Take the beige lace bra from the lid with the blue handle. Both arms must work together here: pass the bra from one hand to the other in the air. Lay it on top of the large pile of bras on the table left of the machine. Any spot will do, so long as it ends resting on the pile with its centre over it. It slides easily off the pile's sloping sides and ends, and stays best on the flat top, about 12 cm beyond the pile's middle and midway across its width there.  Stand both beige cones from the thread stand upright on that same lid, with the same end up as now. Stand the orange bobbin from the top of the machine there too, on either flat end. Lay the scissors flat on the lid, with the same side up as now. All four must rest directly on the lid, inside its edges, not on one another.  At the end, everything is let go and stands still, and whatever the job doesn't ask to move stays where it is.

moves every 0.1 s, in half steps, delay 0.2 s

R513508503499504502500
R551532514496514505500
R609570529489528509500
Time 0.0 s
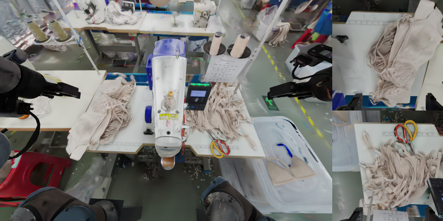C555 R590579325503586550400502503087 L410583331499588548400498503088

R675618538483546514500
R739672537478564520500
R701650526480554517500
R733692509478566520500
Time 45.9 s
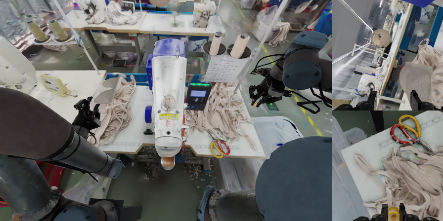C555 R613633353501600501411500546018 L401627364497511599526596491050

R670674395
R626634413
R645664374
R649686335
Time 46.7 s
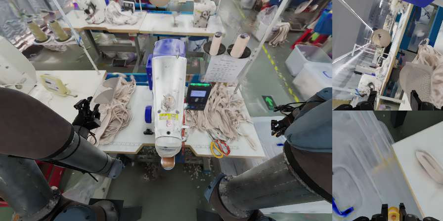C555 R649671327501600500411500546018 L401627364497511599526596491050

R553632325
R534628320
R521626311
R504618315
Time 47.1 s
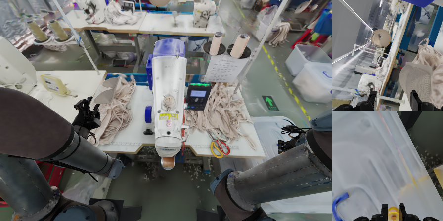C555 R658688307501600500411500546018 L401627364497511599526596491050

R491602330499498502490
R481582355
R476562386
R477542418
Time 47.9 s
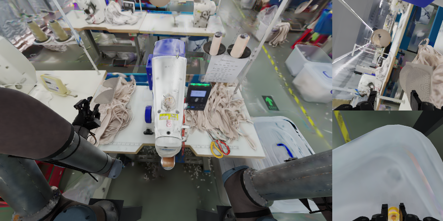C555 R658706275501600500411500545018 L401627364497511599526596491050

R494506495
R494504498
R494504498
R494504498
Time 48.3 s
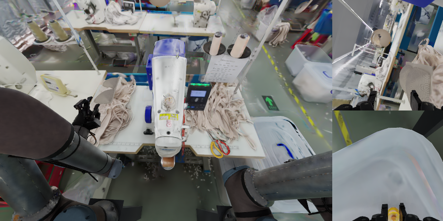C555 R658707275501600500411501545018 L401627364497511599526596491050

R494504498
R491504498500500503525
R490506497500500503525
R490482497500500503525
R490456497500500503525
R480410499500500500521
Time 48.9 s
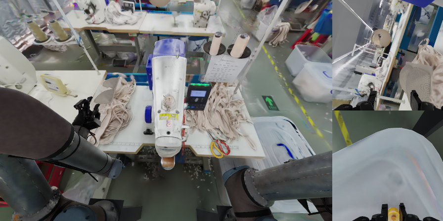C555 R657707275500600500411500545023 L401627364497511599526596491050

R472372500500500500505
R451348503
R431334504
R439372504
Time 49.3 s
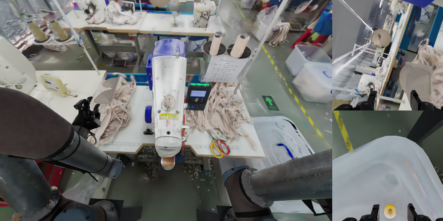C555 R654693274500600500411500545043 L401627364497511599526596491050

R439390504
R443406502
R457432501
R470454501
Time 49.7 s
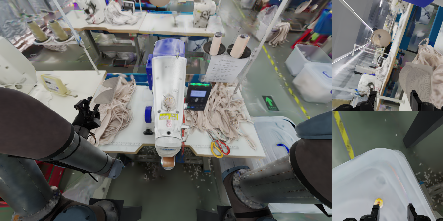C555 R647679275500600500411500545043 L401627364497511599526596491050

R482474500
R492486501
R494494500
hold
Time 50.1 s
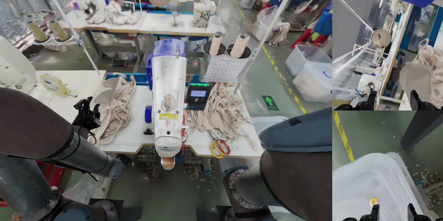C555 R644674275500600500411500545043 L401627364497511599526596491050

hold
hold
hold
hold
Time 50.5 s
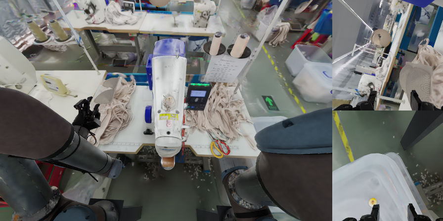C555 R644673275500600500411500545043 L401627364497511599526596491050

R496502507500498500500
R485500527500492500500
R468496554500482500500
R445492587500470500500
R418488616500458500500
R387484640500448500500
R356482656500440500500
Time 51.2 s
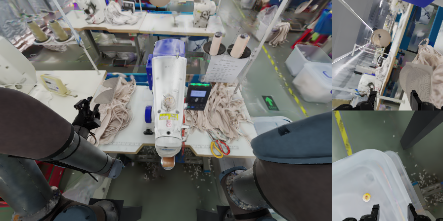C555 R639673282500600500407500537043 L401627364497511599526596491050

R325480661500432500500
R299480655500428500500
R279478641500426500500
R326484601500444500500
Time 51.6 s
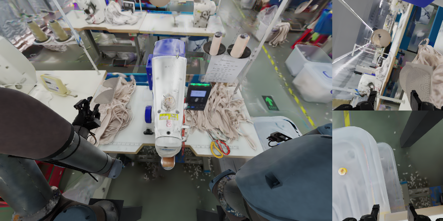C555 R618670304500600500400500508043 L401627364497511599526596491050

R320484583500444500500
R318484566500446500500
R310484554500446500500
R315484543500448500500
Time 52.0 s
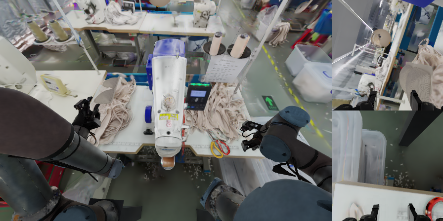C555 R598669314500600500401500486043 L401627364497511599526596491050

R338486528500456500500
R375490518500466500500
R419494510500478500500
R454496505500488500500
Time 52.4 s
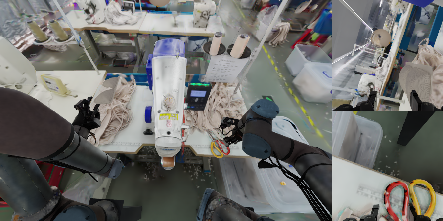C555 R576667319500600500406500465043 L401627364497511599526596491050

R476498503500494500500
R490498502
R496498502
hold
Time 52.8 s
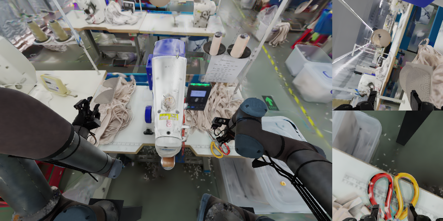C555 R571666320500600500408500461043 L401627364497511599526596491050

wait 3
R501512496
R502524491500498500500
R505534488
R506542484500496500500
R507546482
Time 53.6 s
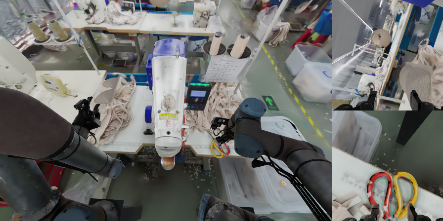C555 R572668319500600500408500461043 L401627364497511599526596491050

R505548481500496500500
R505544481
R504546485
R503546490
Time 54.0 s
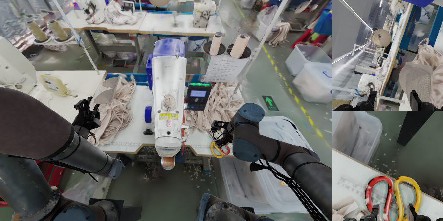C555 R572673318500600500409500460043 L401627364497511599526596491050

R502548494
R501546496
R501540496
R500536497
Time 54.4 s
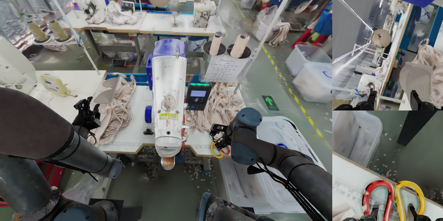C555 R573679317500600500409500459043 L401627364497511599526596491050

R500528497
R500520497
R500514497500498500460
R500508497500498500460
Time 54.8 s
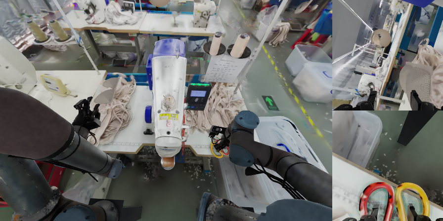C555 R573682317500600500409500459043 L401627364497511599526596491050

R500506497500498500460
R500504497
R500502497500500500467
R500502497500500500467
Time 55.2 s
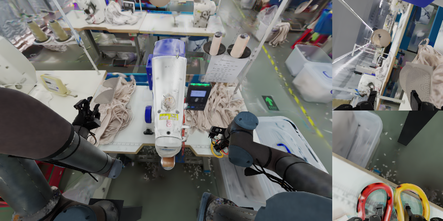C555 R573683317500600500409500458033 L401627364497511599526596491050

R500502497500500500467
R500502497
R500502497
R500502497
R500502497
R500480494
R501458490
R531432485
R565412485
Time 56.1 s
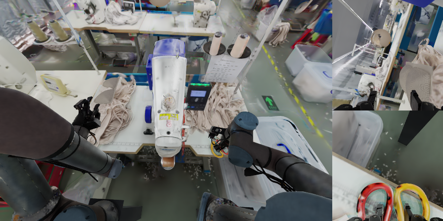C555 R573681316500600500409500458033 L401627364497511599526596491050

R595402481
R613396478
R623394475
R627392476
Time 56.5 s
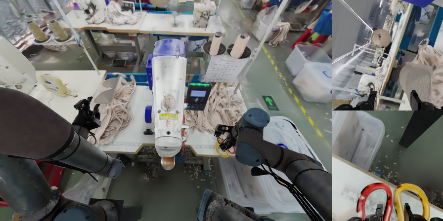C555 R580672314500600500409500458033 L401627364497511599526596491050

R630392476
R631392475
R601416480
R568442484
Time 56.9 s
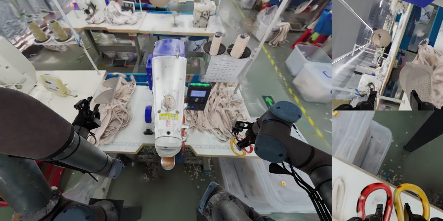C555 R596659312500600500409500458033 L401627364497511599526596491050

R539466491
R519482496
R510490498
R506494500
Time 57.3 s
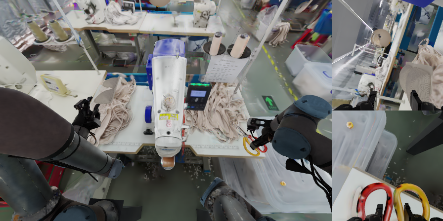C555 R604653310500600500409500458033 L401627364497511599526596491050

R503496500
hold
hold
hold
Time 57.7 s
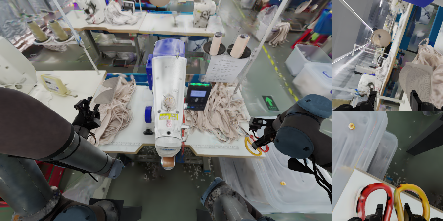C555 R604652310500600500409500458033 L401627364497511599526596491050

R507506501500506500490
R530516505500518500490
R567532507500538500490
R610554506500562500490
R655576500500586500490
R695600486500608500490
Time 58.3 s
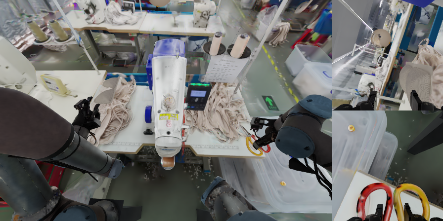C555 R609654311500600500405500467032 L401627364497511599526596491050

R724622467500626500490
R680602466500602500490
R688616444500610500490
R693630420500618500490
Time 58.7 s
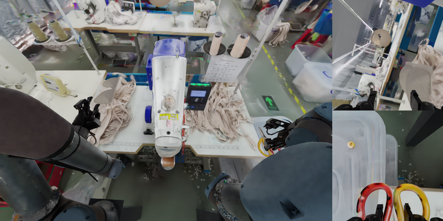C555 R633666309500600500401500512032 L401627364497511599526596491050

R704652392500632500490
R660624407500606500490
R652632388500610500490
R639636376502610501490
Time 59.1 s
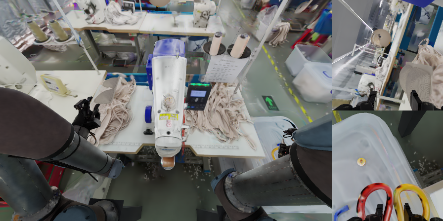C555 R658683298501600500421501561032 L401627364497511599526596491050

R629640363502612501490
R615638361502608501490
R590620375500594500490
R563592401500570500490
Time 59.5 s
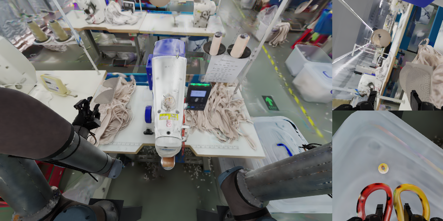C555 R672697285500600500451500587032 L401627364497511599526596491050

R537562434500546500490
R519536461500526500490
R508520481500514500490
R505510491500506500490
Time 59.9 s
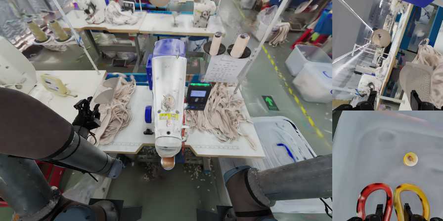C555 R680707274500600500478500597032 L401627364497511599526596491050

R501506496
R501504498
hold
hold
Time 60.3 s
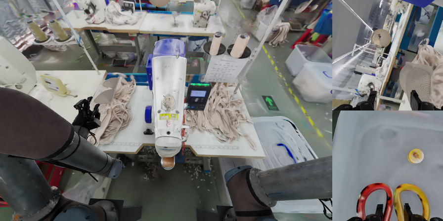C555 R680708273500600500479500598032 L401627364497511599526596491050

hold
R499500502500500500514
R497500500500500500512
R497500500500500500512
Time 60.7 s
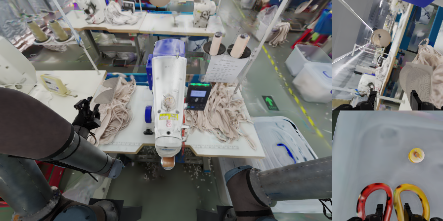C555 R680708273501600500480500598032 L401627364497511599526596491050

R497500500500500500512
R497500500499500502511
hold
hold
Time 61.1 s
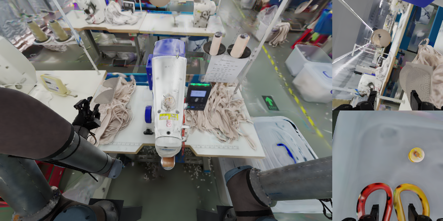C555 R680708273501600500480500598044 L401627364497511599526596491050

hold
hold
hold
hold
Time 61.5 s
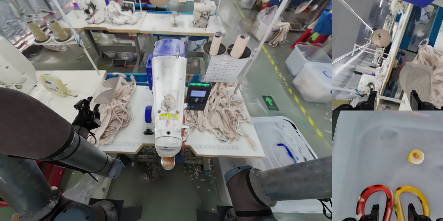C555 R680709273500600499480501598044 L401627364497511599526596491050

hold
R502470501
R500440500
R500442500
R500452500
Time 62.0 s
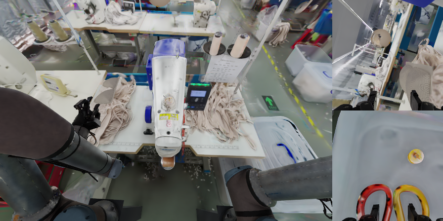C555 R680707273500600499480501598044 L401627364497511599526596491050

R500472500
R500486500
R500494500
hold
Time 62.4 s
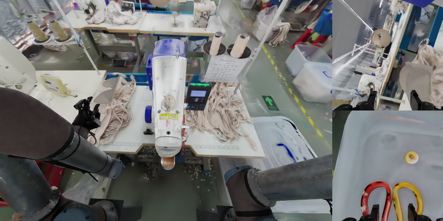C555 R680701273500600499480501598044 L401627364497511599526596491050

hold
hold
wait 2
R480470533507492495534
R460440563512482492534
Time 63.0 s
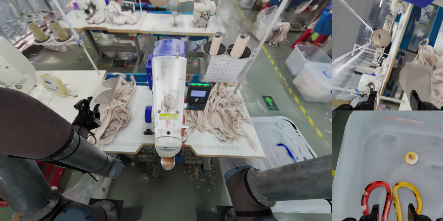C555 R680701273500600499480501598044 L401627364497511599526596491050

R440414593517474489534
R427396611520468486534
R421386622521466484522
R436412595516472487507
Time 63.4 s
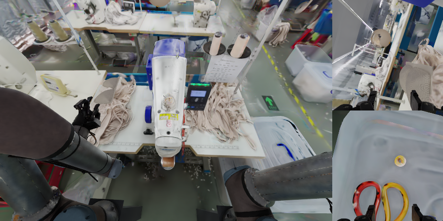C555 R676693281504600505473497596070 L401627364497511599526596491050

R434410596519472487500
R433408601519470487500
R427398611520468486500
R421388622521466484500
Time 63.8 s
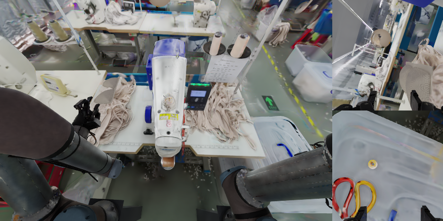C555 R667680295509599515459490591078 L401627364497511599526596491050

R436412595516474487500
R434410596516472487500
R432406599516472487500
R426398610520468486500
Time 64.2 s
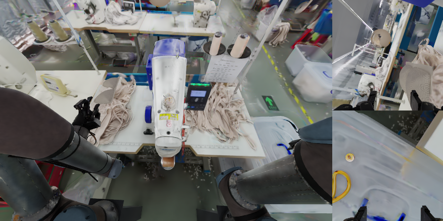C555 R660669307513597523449487585078 L401627364497511599526596491050

R422386620521466484500
R438410595516472487500
R437408596516472487500
R436404601517470486500
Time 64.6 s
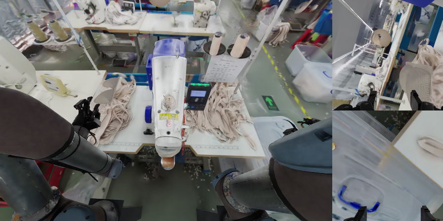C555 R651657320515594532438484576078 L401627364497511599526596491050

R429394612520468486500
R424386621521466484500
R438410595517474489500
R436408598519472487500
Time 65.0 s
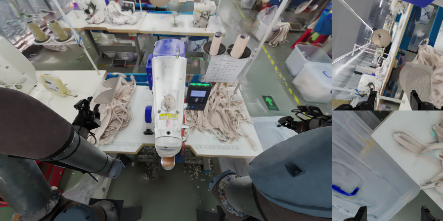C555 R643644334516590542426482565078 L401627364497511599526596491050

R433404601519472487500
R427394611520468486500
R424384621521466484500
R438408595516474487500
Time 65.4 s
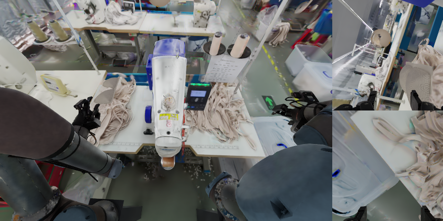C555 R635632346515585550418482555078 L401627364497511599526596491050

R436406598517472486500
R435404602517472486500
R429394612519468484500
R424386621521466484500
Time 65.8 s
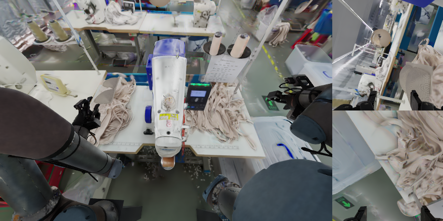C555 R628622357514581557412483545078 L401627364497511599526596491050

R438410595516472487500
R436408598517472486500
R433404601517472486500
R429396612520468486500
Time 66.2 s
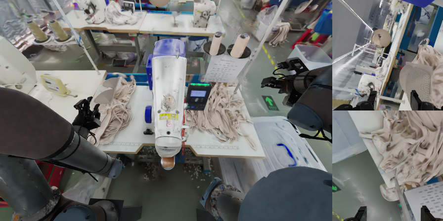C555 R620609370510575565406486532078 L401627364497511599526596491050

R422386620521466484500
R438412595516474487500
R436408598517472486500
R435406602517472486500
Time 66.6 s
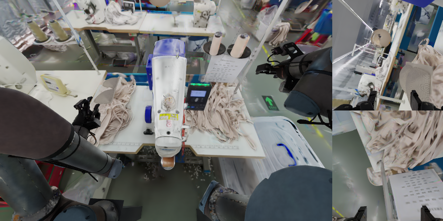C555 R611597383506569572402489519078 L401627364497511599526596491050

R429396612520468486500
R422386620521466484500
R438412595517474489500
R436408598517472486500
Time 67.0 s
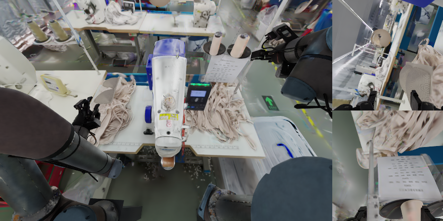C555 R603585395501563577400494506078 L401627364497511599526596491050

R455436569513480490500
R469456549509486492500
R481476529505492497500
R490488515
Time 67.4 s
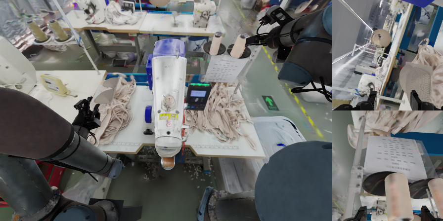C555 R596575406496558581400499495078 L401627364497511599526596491050

R495496509
R498498506
hold
hold
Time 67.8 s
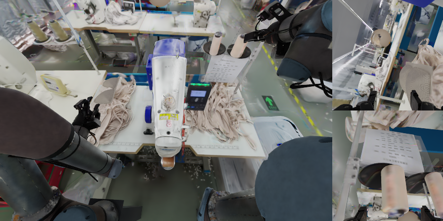C555 R595574407495557582400500494078 L401627364497511599526596491050

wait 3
R499508507
R497516516
R494522526
R491526532
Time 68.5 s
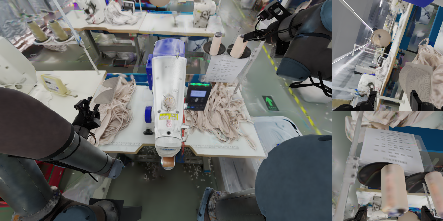C555 R595574408495557582400500494078 L401627364497511599526596491050

R490528536
R493524530
R494524532
R496524533
